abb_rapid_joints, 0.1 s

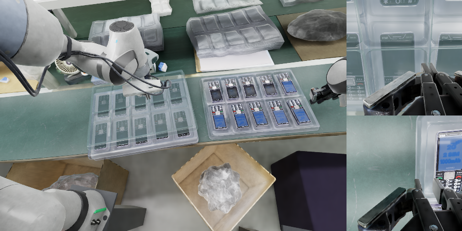R joints -15 16 9 -133 -1 154 -18, 542 -440 67, 8 2 -100, -22 98 0, 24. L joints -7 11 -9 -137 3 149 -36, 480 255 71, -1 0 -100, -32 95 0, 5. Camera 74 13 705, 45 16 -88, 17 -98 -9
T_ROB_R: MoveAbsJ [-14.6,15.8,8.6,-133.0,-1.4,153.9,-17.7], vmax, fine, tool0;
T_ROB_R: g_MoveTo 24.2;
T_ROB_L: MoveAbsJ [-6.8,11.0,-8.8,-137.4,3.4,148.7,-36.4], vmax, fine, tool0;
T_ROB_L: g_MoveTo 4.8;

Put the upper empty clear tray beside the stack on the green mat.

T_ROB_R: g_MoveTo 24.5;
T_ROB_L: MoveAbsJ [-6.6,9.6,-9.0,-137.5,2.9,147.3,-35.8], vmax, fine, tool0;
T_ROB_L: g_MoveTo 0.0;
